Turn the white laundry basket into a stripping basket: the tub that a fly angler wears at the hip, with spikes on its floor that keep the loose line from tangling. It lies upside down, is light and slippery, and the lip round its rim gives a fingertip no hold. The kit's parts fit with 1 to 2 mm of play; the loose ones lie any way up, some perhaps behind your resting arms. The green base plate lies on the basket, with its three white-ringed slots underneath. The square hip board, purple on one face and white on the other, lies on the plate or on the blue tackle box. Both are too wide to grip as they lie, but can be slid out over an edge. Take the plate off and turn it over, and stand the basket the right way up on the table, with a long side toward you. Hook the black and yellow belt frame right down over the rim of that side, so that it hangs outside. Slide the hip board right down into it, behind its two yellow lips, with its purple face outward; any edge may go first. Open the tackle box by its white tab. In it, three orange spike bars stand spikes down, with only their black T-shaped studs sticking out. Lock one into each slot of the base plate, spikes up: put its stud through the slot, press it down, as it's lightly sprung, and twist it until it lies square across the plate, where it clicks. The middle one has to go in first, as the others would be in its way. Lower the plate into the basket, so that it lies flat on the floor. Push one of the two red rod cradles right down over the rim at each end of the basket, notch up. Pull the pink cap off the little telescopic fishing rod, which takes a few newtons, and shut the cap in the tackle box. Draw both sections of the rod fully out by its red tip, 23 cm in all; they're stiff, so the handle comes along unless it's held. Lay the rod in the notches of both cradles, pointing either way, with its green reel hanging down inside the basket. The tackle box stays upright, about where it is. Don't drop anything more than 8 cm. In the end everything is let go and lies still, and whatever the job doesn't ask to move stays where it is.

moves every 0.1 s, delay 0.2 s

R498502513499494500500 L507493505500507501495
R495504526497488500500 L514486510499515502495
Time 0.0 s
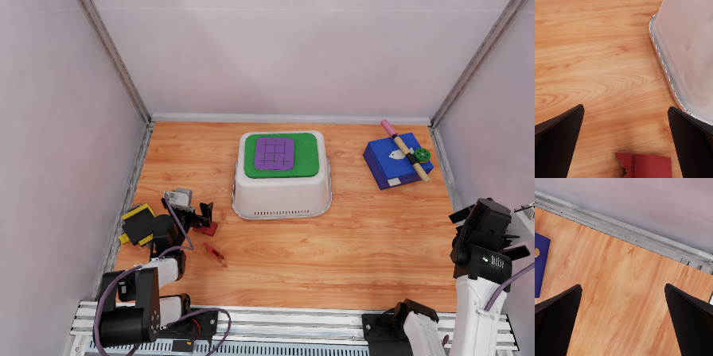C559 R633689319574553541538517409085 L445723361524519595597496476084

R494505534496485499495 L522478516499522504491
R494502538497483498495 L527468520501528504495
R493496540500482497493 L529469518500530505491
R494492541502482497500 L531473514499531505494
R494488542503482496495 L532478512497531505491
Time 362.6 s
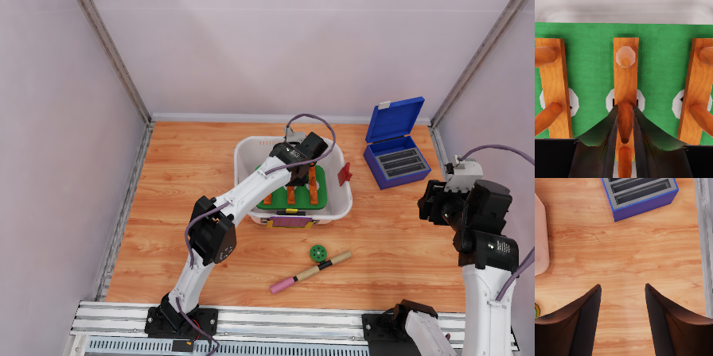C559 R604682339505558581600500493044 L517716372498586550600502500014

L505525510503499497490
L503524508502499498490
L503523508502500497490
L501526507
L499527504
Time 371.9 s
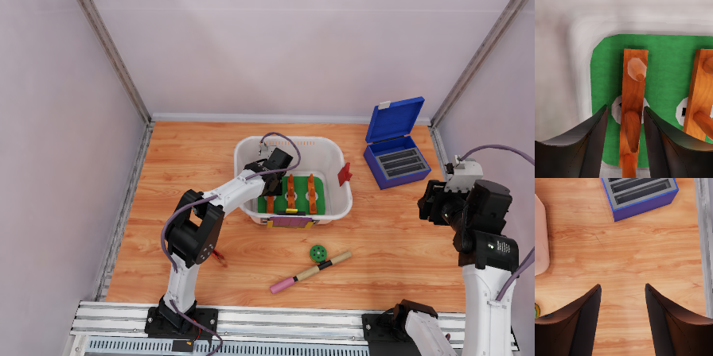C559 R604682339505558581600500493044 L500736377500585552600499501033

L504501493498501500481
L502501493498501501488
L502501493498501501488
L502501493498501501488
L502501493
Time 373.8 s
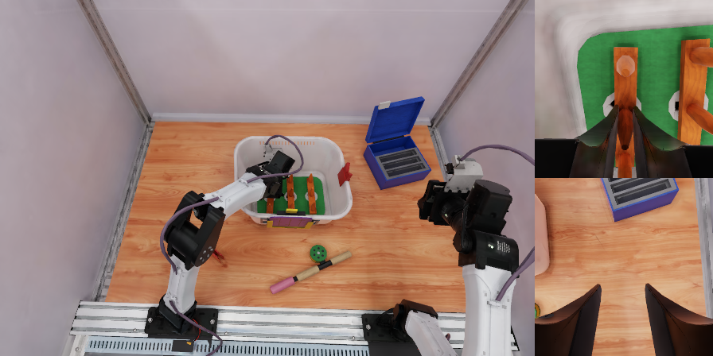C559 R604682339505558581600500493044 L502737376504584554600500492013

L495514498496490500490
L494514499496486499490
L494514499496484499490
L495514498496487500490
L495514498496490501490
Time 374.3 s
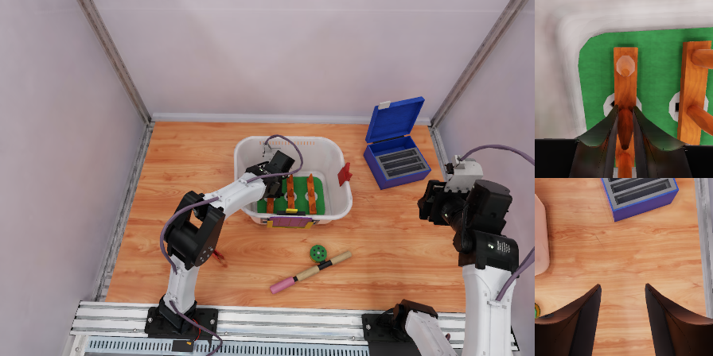C559 R604682339505558581600500493044 L502737376503584554600499497013

L496514498496493501490
L496514498496495501490
L496514498496496501490
L496514498496497501490
L496514498496497501490
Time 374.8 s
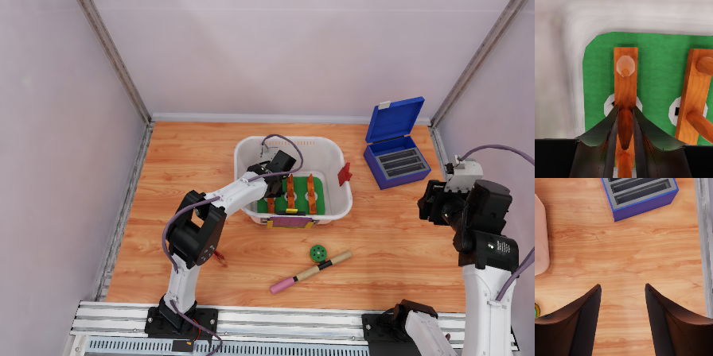C559 R604682339505558581600500493044 L501737376499584553600498504013

L496514498496497501490
L494513498497495500490
L491513498498492500490
L489512498499489500490
L486512497499487500490
L487512498499493500490
L488512498499499501490
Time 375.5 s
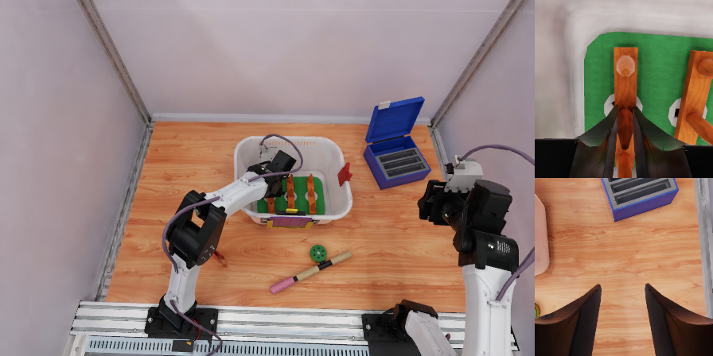C559 R604682339505558581600500493044 L501737376498584554600498508013

L489512498499504501490
L491512497498508502490
L492512497497512502490
L492512497497514503490
L491512498497511502490
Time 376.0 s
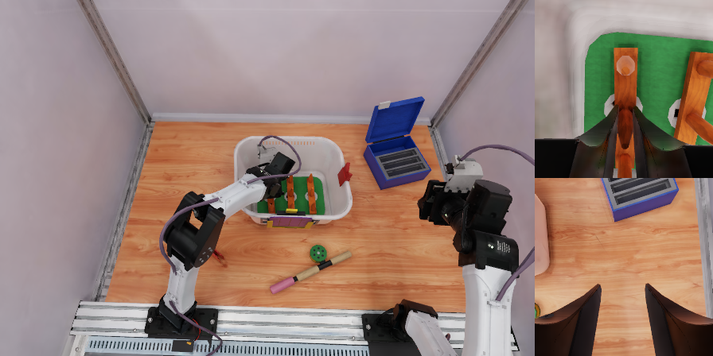C559 R604682339505558581600500493044 L501737376499583556600496507013

L490512498496507502490
L489512498496504502490
L489512498496502502490
L489512498496501502490
L488512498496501502490
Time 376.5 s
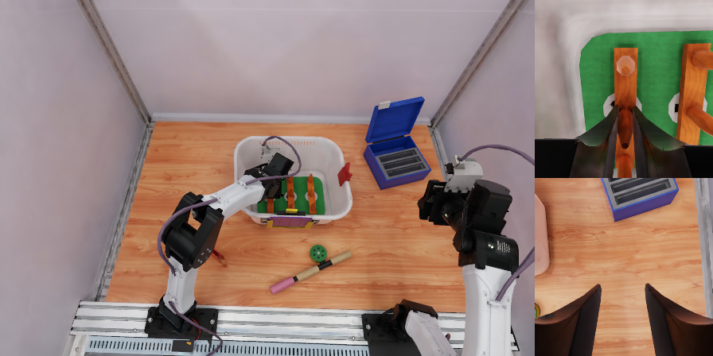C559 R604682339505558581600500493044 L502737376504583556600497498013

L488512498496501502490
L488512498496500502490
L486511498497500501490
L484511499498500501490
L482510499499500500490
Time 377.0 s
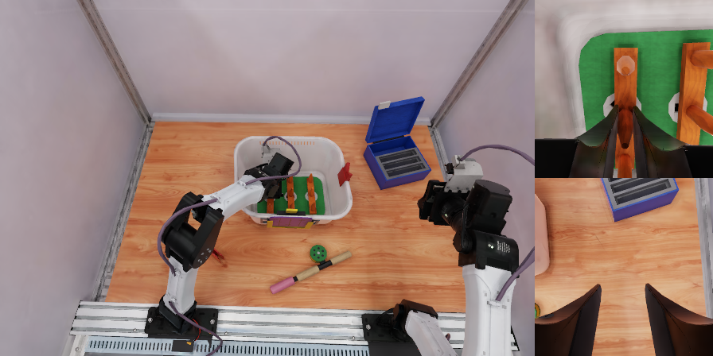C559 R604682339505558581600500493044 L502737376504583556600498497013

L481510499
L481510499499497501490
L481510499498494503490
L481510499497491503490
L480511498497488503490
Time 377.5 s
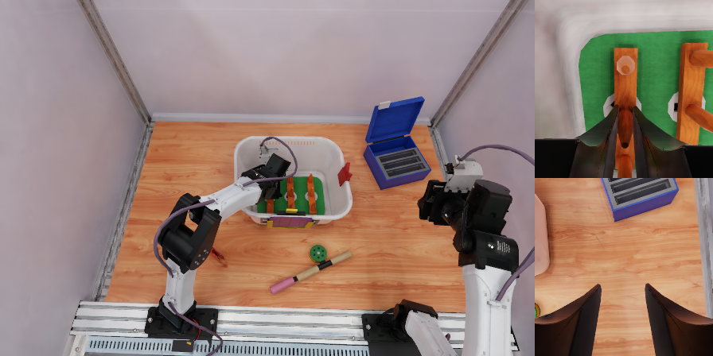C559 R604682339505558581600500493044 L501736376507581558600494496013

L480511498497486503490
L480511498497484503490
L482511498496490504490
L484511498496497504490
L486510498496502505490
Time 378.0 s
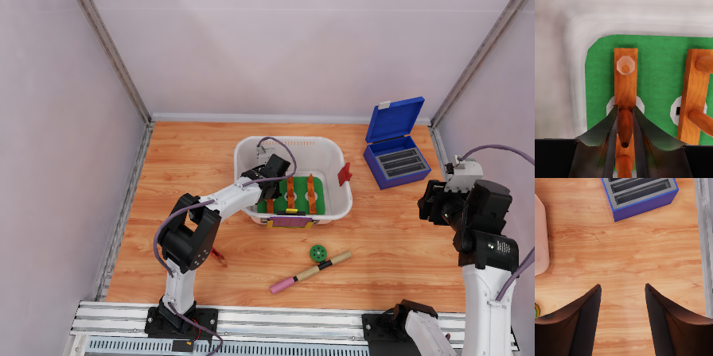C559 R604682339505558581600500493044 L500736376504581558600493504013

L486511498496505505490
L487511497496505505490
L486511497496504504490
L486511498496502504490
L486511497496502504490
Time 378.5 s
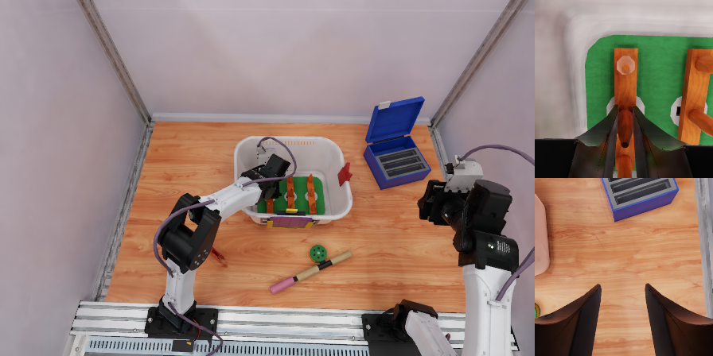C559 R604682339505558581600500493044 L500736376504581558600493502013

L486511497497501504490
L486511497497501504490
L485511498497500504490
L486510498497500504490
L488508498497500503490
L491506498498500502490
L494504498
L496502499499500501490
L496502499499500501527
L494502500499500501528
L494502500499500501525
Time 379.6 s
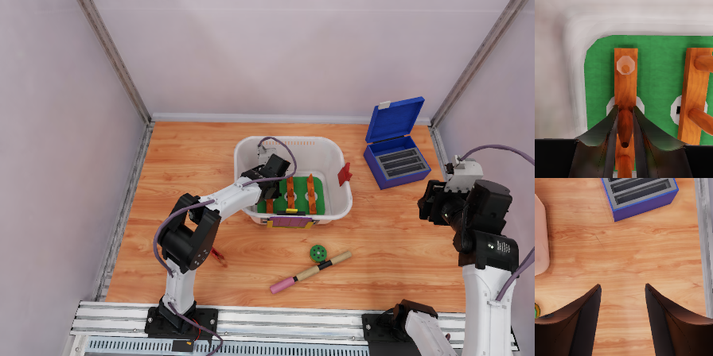C559 R604682339505558581600500493044 L500736376505581558600494501014

L495502501
L496501502
L496500502
L496500502
L496500502
L496500502
L495489497
L495478491
L496465484
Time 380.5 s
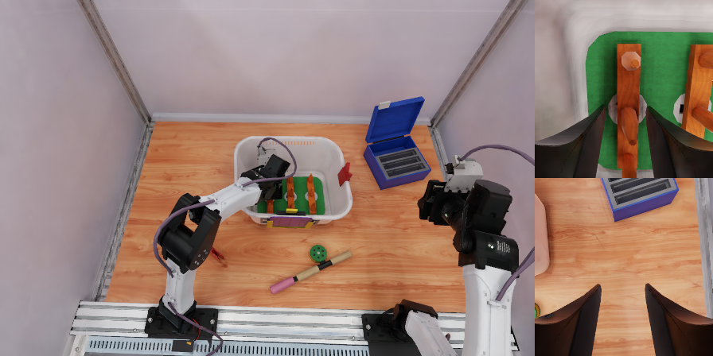C559 R604682339505558581600500493044 L500737375504582557600495501040

L497451481
L499438479503499497500
L499434479504499497500
L498433481503498498500
L498432482504497498500
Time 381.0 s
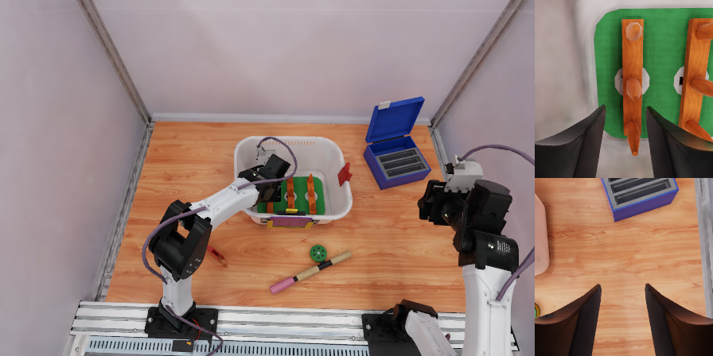C559 R604682339505558581600500493044 L499729368504584555600497499040

L492433481501494497500
L486435477498492496500
L475441474492488494500
L468448470487485492500
L464458466482484490500
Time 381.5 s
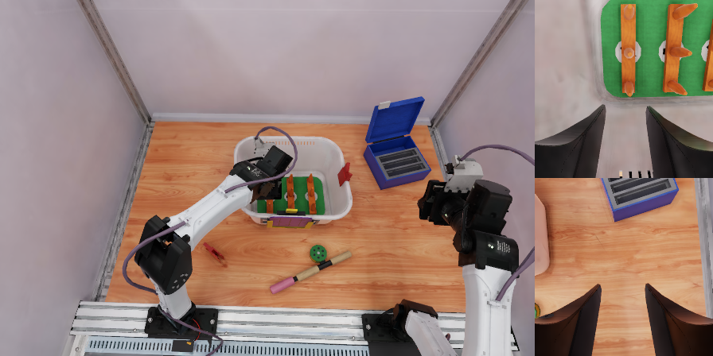C559 R604682339505558581600500493044 L498709361504585553600495500040

L461465465479482489500
L464471463478482488500
L468475461478483487500
L473480463480485487500
L476483466482486488500
